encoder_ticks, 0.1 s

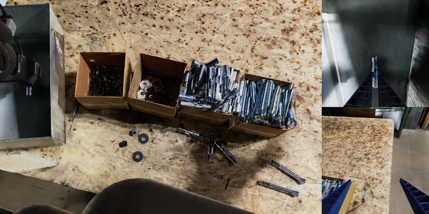R joints -17 -46 -27 -132 -59 91 -81, 437 -313 199, 78 23 -59, 26 -96 -2, 103. L joints -50 104 -63 -120 86 59 32, 293 391 24, 12 5 -99, 36 -93 0, 12. Camera 148 6 737, 24 7 -97, 29 -96 0
1849,1528,1737,543,1371,3079,1127,103,1474,3229,1333,685,3029,2725,2409,12

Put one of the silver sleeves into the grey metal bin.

1849,1528,1737,543,1371,3079,1127,103,1474,3232,1334,682,3030,2725,2408,30
